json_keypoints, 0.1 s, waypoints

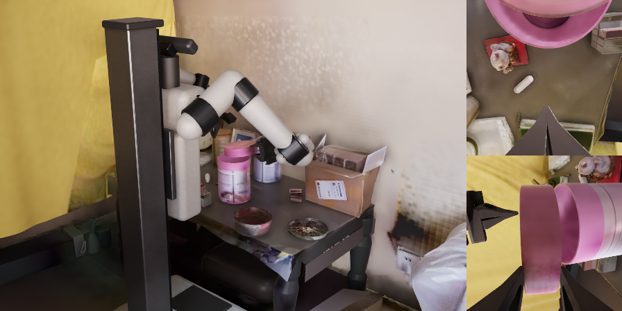R 444 33 235, 9 96 -26, 0 -26 -96, 32. L 453 250 248, 2 0 -100, -100 1 -2, 0. Camera -1063 -1122 905, 72 60 -34, 64 -77 0
{"right": {"points": [433.6, -82.0, 266.7, 443.9, 40.2, 260.5, 444.1, 26.5, 210.1]}, "left": {"points": [450.7, 250.0, 367.8, 443.1, 249.6, 247.7, 463.1, 249.5, 248.1]}}

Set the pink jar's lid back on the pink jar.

{"right": {"points": [434.8, -64.1, 264.6, 444.8, 53.9, 242.6, 444.9, 48.6, 223.3]}, "left": {"points": [451.1, 265.2, 370.1, 442.3, 264.5, 250.0, 462.3, 264.5, 250.2]}}
